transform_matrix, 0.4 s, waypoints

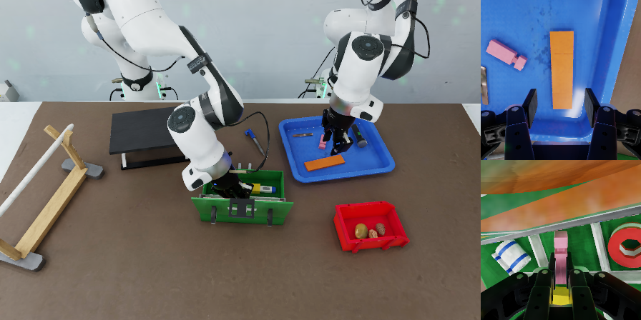R 580 -5 30, 12 42 -90, -34 -84 -43, 13. L 420 264 94, 1 -1 -100, 97 24 1, 54. Camera 1034 -25 847, -60 1 -80, 1 100 1
right matrix: 0.934 -0.339 0.116 0.580 -0.356 -0.837 0.415 -0.005 -0.044 -0.429 -0.902 0.030; gripper: 0.013
left matrix: -0.243 0.970 0.009 0.420 0.970 0.243 -0.009 0.264 -0.011 0.007 -1.000 0.094; gripper: 0.054

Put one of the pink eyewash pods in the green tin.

right matrix: 0.935 -0.337 0.112 0.584 -0.351 -0.830 0.433 0.002 -0.053 -0.444 -0.894 0.028; gripper: 0.000
left matrix: -0.251 0.968 0.000 0.423 0.968 0.251 0.006 0.264 0.005 0.002 -1.000 0.093
